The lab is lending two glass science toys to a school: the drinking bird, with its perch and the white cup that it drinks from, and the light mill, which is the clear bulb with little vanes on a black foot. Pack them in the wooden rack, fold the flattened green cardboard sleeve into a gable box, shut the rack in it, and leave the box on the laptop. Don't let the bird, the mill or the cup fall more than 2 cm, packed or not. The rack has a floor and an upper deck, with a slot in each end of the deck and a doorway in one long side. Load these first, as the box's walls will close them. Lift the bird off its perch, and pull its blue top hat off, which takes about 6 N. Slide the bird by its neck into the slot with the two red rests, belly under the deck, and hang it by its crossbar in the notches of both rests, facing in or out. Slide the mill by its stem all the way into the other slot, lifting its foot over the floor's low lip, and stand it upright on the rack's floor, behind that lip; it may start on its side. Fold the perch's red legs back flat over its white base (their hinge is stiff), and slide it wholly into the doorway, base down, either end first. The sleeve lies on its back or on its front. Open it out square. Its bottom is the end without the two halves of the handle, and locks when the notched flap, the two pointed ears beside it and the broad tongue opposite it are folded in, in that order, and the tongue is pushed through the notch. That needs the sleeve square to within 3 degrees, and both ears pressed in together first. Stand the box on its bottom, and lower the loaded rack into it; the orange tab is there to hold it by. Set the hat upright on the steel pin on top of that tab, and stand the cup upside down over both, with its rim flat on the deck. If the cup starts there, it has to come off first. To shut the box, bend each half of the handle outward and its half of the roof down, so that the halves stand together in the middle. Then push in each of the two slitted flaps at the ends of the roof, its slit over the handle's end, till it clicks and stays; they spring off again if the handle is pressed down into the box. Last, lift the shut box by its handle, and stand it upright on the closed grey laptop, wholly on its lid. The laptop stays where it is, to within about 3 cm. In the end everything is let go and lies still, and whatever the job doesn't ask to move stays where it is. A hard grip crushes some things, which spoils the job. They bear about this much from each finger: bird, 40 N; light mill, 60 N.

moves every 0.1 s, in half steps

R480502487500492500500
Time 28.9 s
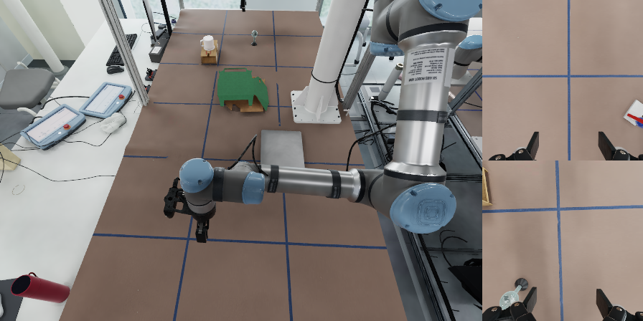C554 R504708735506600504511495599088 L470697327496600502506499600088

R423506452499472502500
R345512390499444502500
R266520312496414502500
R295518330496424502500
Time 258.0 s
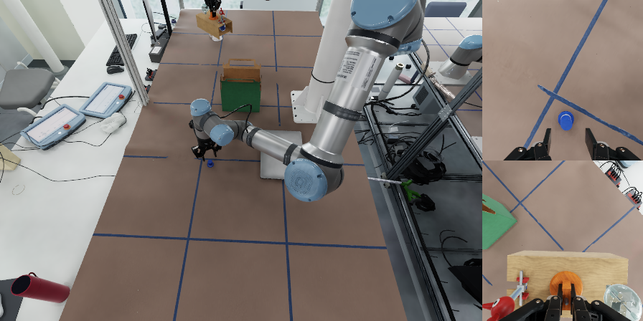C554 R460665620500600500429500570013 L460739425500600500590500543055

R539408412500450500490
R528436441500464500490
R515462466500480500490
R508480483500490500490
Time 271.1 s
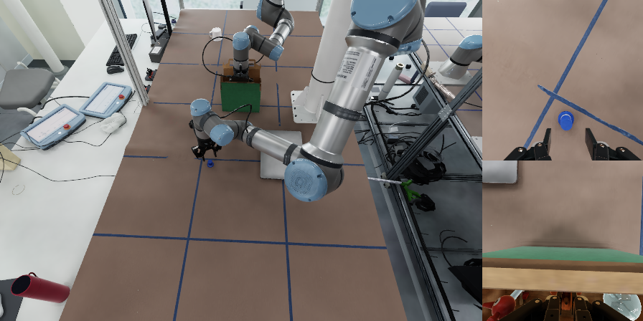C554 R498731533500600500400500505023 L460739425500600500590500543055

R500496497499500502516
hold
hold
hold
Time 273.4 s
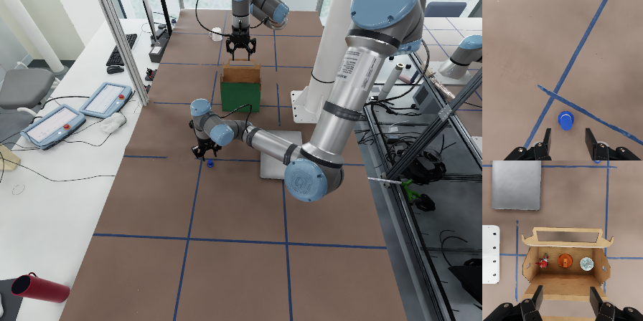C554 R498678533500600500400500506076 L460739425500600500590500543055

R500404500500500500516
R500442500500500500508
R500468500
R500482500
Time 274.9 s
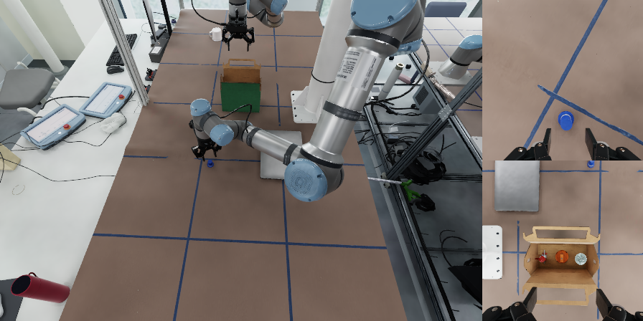C554 R494670535500600500400500507088 L460739425500600500590500543055

R348602643507524500500
R307630715507532500500
R354600673507526500500
R317626761507534500500
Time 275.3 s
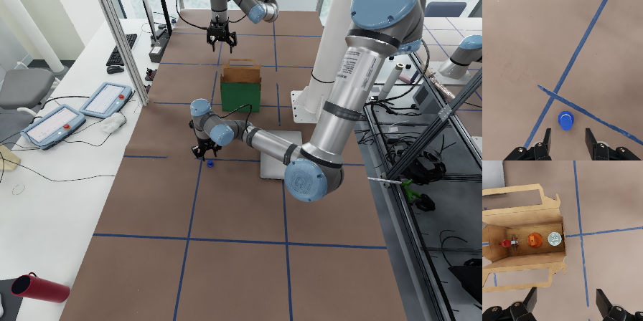C554 R471685558500600503402499519088 L460739425500600500590500543055

R362596712506528499500
R397572665503520500500
R375592754503530500500
R405572704503524500500
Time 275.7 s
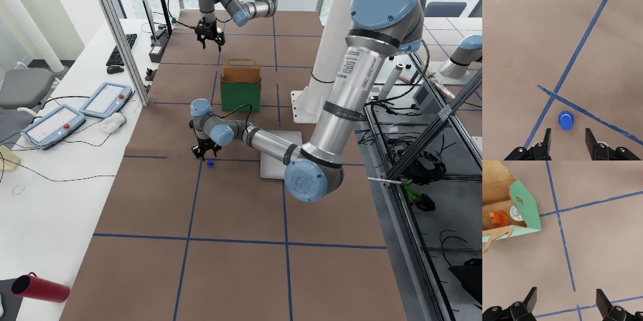C554 R456696583500600505405498530088 L460739425500600500590500543055

R377602831503536500500
R408582774503530500500
R434562713501522498500
R437576804500532500500
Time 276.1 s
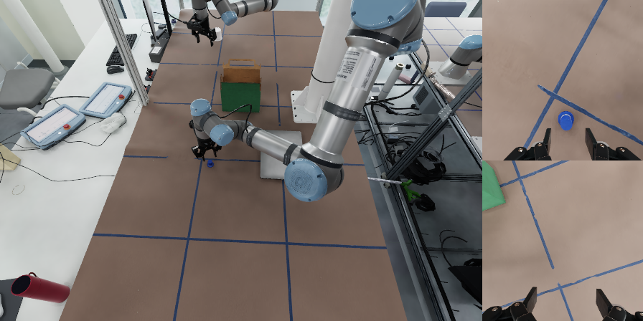C554 R443705614501600506409498541088 L460739425500600500590500543055

R457560741498524499500
R470546695500520500500
R481562792497530500500
R491548734497524500500
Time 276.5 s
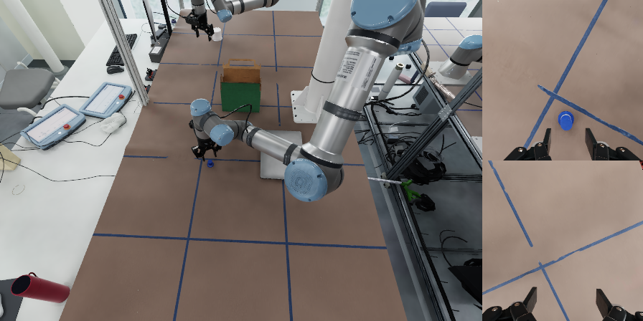C554 R439712643501600505414498550088 L460739425500600500590500543055

R512566841496534502500
R517552772497526500500
R520540706497520500500
R544546752494526501500
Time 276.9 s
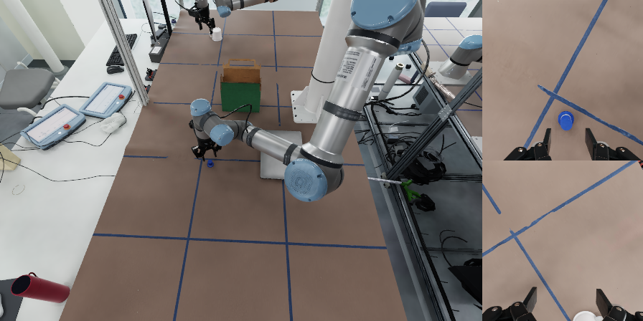C554 R439718676501600504420499560088 L460739425500600500590500543055

R569552789493530502500
R564544747494526501500
R578544745493526502500
R569534690496520502500
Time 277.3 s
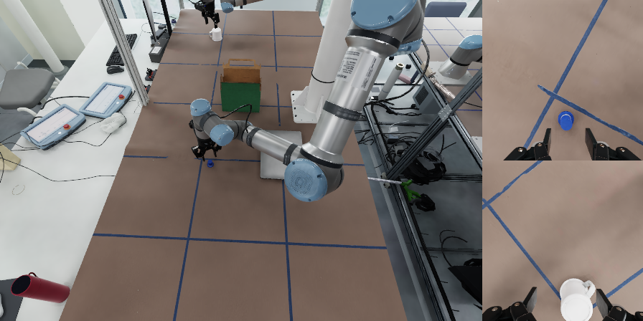C554 R446723705500600501427500568088 L460739425500600500590500543055

R554524634497514500500
R537516583497510500500
R522510547
R512506524
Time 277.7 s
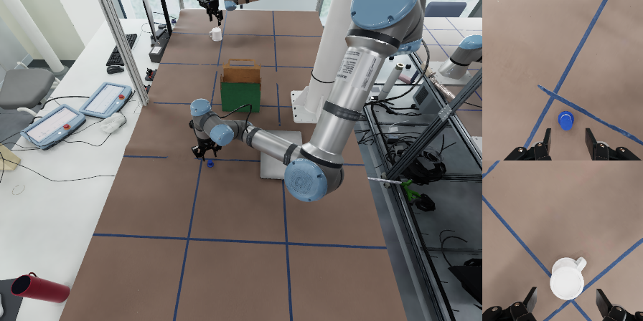C554 R451725718500600500430500571088 L460739425500600500590500543055

R508504513
R505504506
R504502505
hold
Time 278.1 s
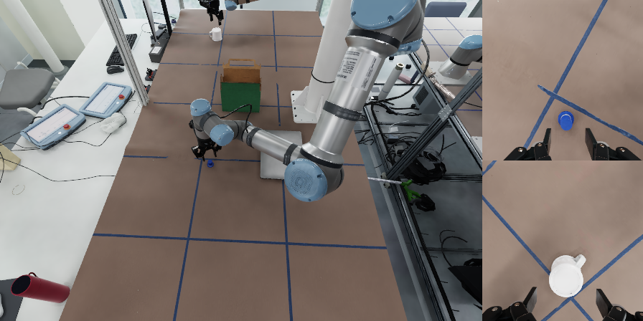C554 R452726719500600500430500572088 L460739425500600500590500543055

hold
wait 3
L500524500
L497566500
L497590500
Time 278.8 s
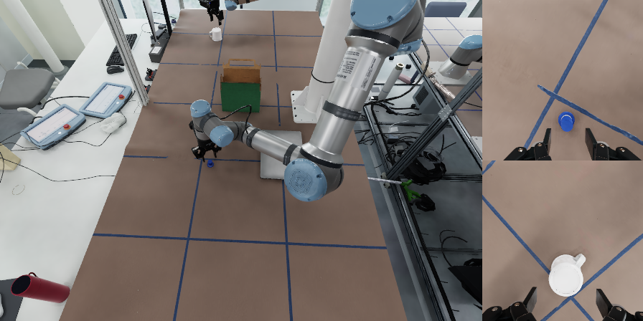C554 R452726719500600500431500572088 L460741425500600500590500543055

L498580503
L499558502
L500534503
L500518503
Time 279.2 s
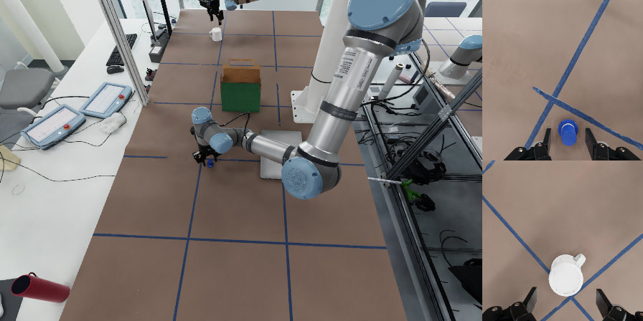C554 R452726719500600500431500572088 L460750425500600500590500543055

L502508501
L500500500
L500496500
L500492500
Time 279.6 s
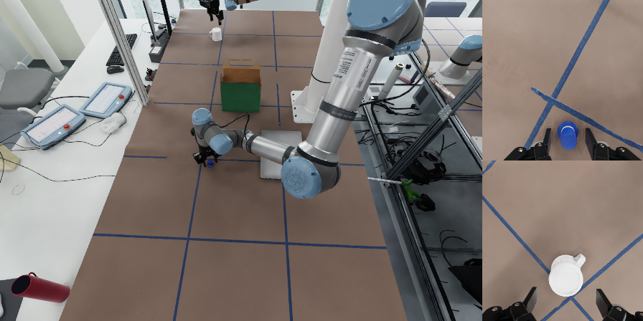C554 R452726719500600500430500572088 L460751425500600500590500543055

L500492500
L500492500
L500494500
L498496499
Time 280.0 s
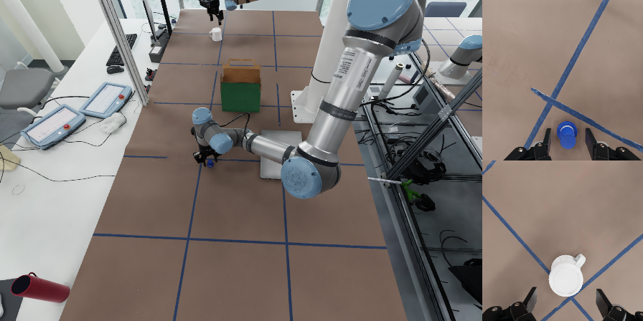C554 R452726719500600500430500572088 L460750425500600500590500543055

hold
hold
hold
hold
L500502500500500500460
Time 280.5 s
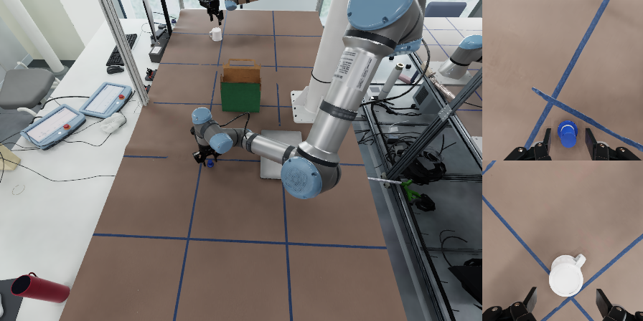C554 R452726719500600500430500572088 L460750425500600500590500543055

L500502500500500500460
L500502500500500500460
hold
L500502500500500500460
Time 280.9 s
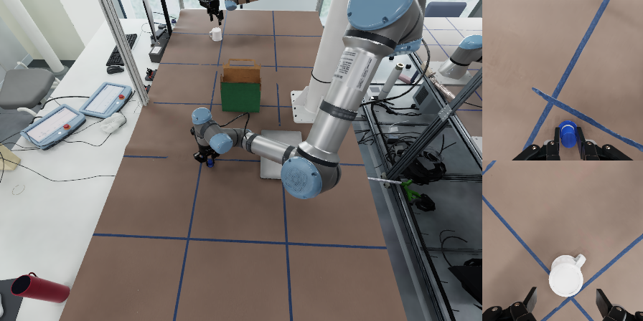C554 R452726719500600500430500572088 L460750425500600500590500543026

L500500500500500500471
L500500500500500500478
L500500500500500500478
L500500500500500500478
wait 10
L500460500
L500420500
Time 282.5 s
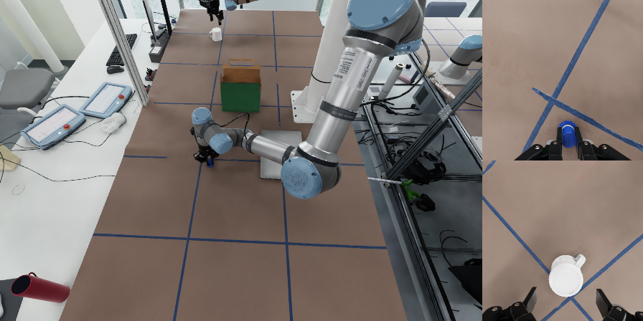C554 R452726719500600500430500572088 L460749425500600500590500543022

L513388532500506500490
L524370564500514500490
L536364595500520500490
L541362614500526500490
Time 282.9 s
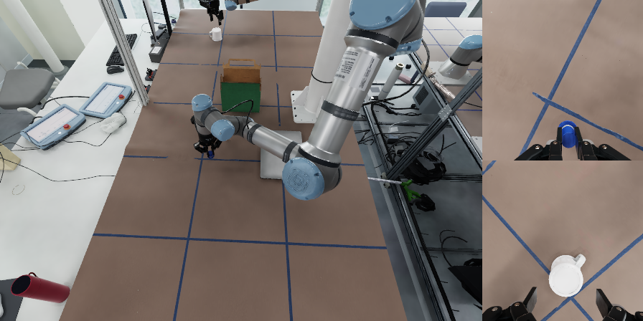C554 R452726719500600500430500572088 L462735431500600500592500539022

L534392594500520500490
L538394599500522500490
L540392603500524500490
L543382615500526500490
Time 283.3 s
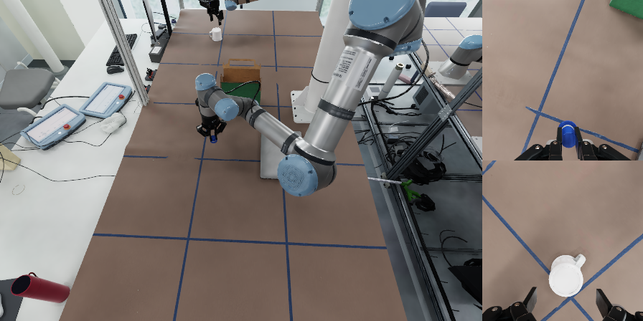C554 R452726719500600500430500572088 L466722443500600500595500530022

L547374626500528500490
L538400599500522500490
L538398602500522500490
L540394606500524500490
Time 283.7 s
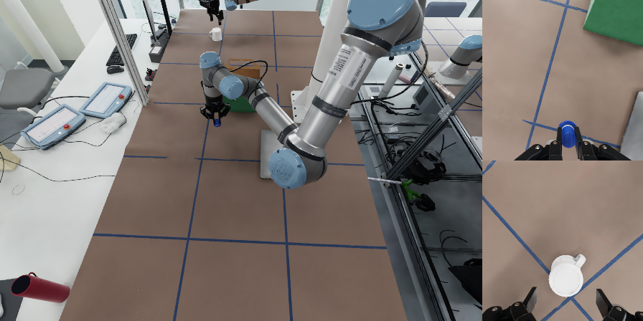C554 R452726719500600500430500572088 L470708456500600500598500520022

L543384615500526500490
L547374626500528500490
L539400597500522500490
L539396600500524500490
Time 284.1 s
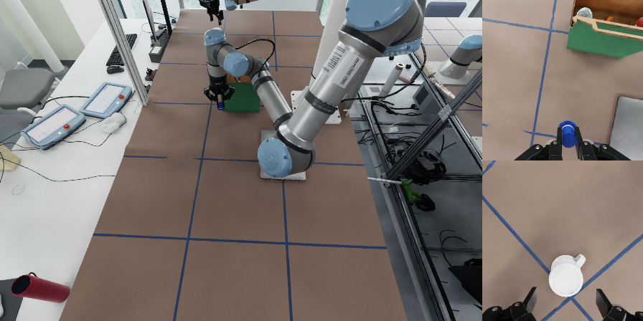C554 R452726719500600500430500572088 L475695470500600500599500510022

L541394604500524500490
L544382614500526500490
L548374625500528500490
L539400597500522500490
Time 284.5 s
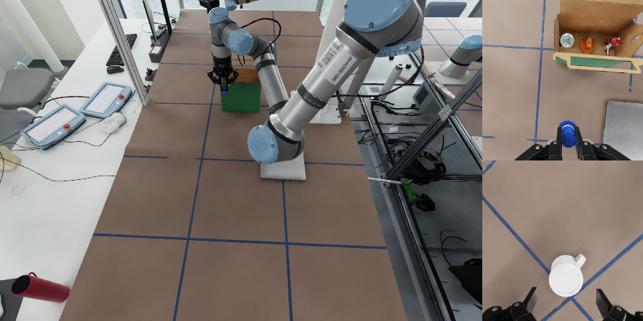C554 R452726719500600500430500572088 L480682483500600500600500500022

L528430569500516500490
L518458539500510500490
L510478520
L507488510
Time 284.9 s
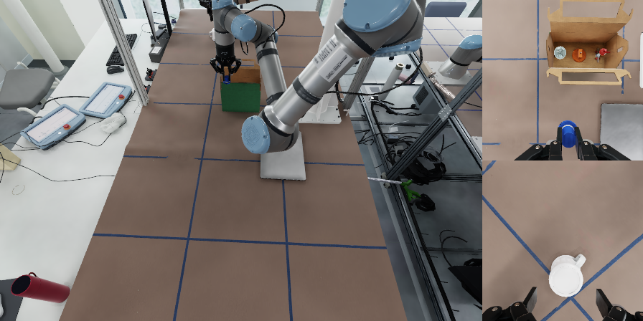C554 R452726719500600500430500572088 L482675489500600500600500495022

L504494505
L503498502
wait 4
L511514551
L545538672
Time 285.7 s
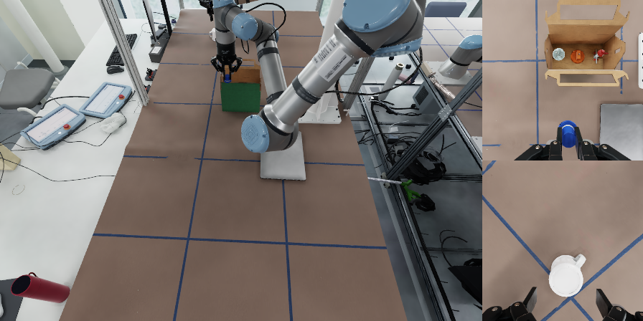C554 R452726719500600500430500572088 L483675490500600500600500494022

L594554790
L588548768
L576534708
L576522681
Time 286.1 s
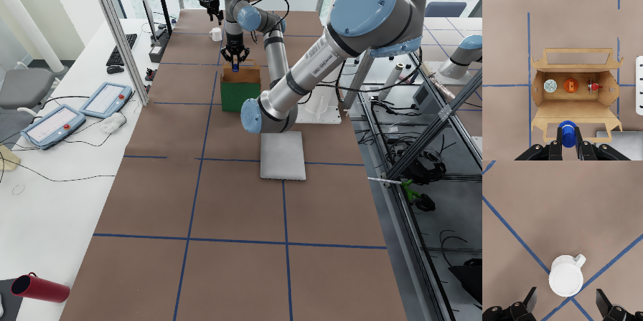C554 R452726719500600500430500572088 L492681521500600500600500494022

L553514618
L538508582
L521504549
L511502526
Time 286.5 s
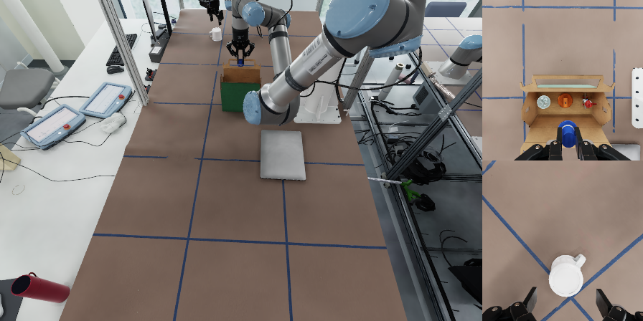C554 R452726719500600500430500572087 L497682532500600500600500494022

L505500514
L502500507
hold
hold
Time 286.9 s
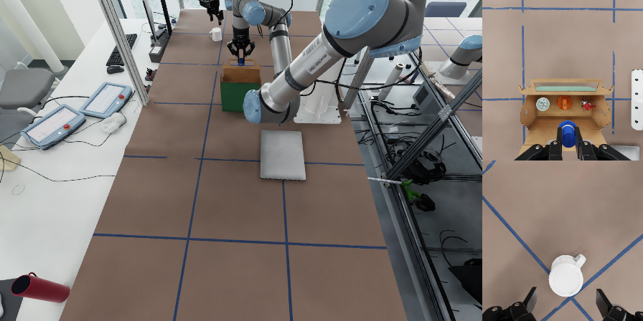C554 R452726719500600500430500572087 L498682533500600500600500494022

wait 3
L497522500
L492576504
L492650504
L494714501
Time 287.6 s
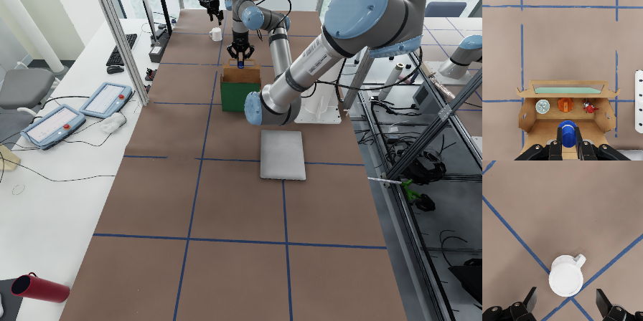C554 R452726719500600500430500572087 L497690534500600500600500494022

L502744494
L507720488
L510660487
L508602489
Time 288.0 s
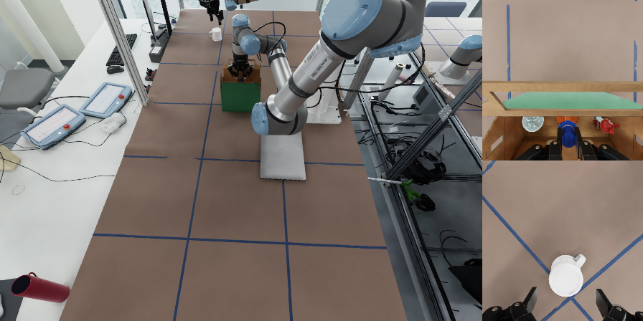C554 R452726719500600500430500572087 L497715534500600500600500494022

L506556492
L502528494
L501514496
L500508497
